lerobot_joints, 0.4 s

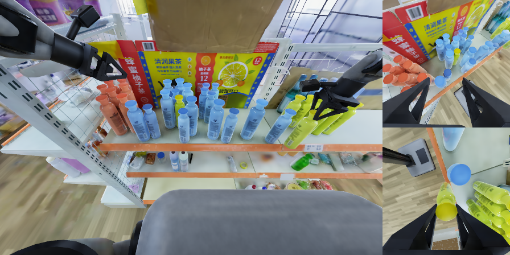R joints -80 88 -70 -105 14 25 -77, 413 -393 206, 2 9 -100, 95 -33 -1, 38. L joints -96 98 -74 -116 79 36 -32, 440 288 344, 63 -44 -64, -57 -82 0, 69. Torso joints 704. Base. Camera 66 60 494, 69 0 -72, 1 -100 0
{"right_j1.pos": -79.5, "right_j2.pos": 87.5, "right_j3.pos": -69.9, "right_j4.pos": -105.3, "right_j5.pos": 14.4, "right_j6.pos": 25.4, "right_j7.pos": -76.9, "right_grip.pos": 43, "left_j1.pos": -95.5, "left_j2.pos": 97.9, "left_j3.pos": -74.0, "left_j4.pos": -115.9, "left_j5.pos": 79.2, "left_j6.pos": 35.8, "left_j7.pos": -31.9, "left_grip.pos": 77, "t1.pos": 704.0, "forward.pos": 0.0, "left.pos": 0.0, "turn_left.pos": 0.0}

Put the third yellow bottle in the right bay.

{"right_j1.pos": -69.0, "right_j2.pos": 73.5, "right_j3.pos": -55.7, "right_j4.pos": -75.4, "right_j5.pos": 8.9, "right_j6.pos": 14.6, "right_j7.pos": -82.2, "right_grip.pos": 0, "left_j1.pos": -95.5, "left_j2.pos": 97.9, "left_j3.pos": -74.0, "left_j4.pos": -115.9, "left_j5.pos": 79.2, "left_j6.pos": 35.8, "left_j7.pos": -31.9, "left_grip.pos": 78, "t1.pos": 704.0, "forward.pos": 0.0, "left.pos": 0.0, "turn_left.pos": 0.0}
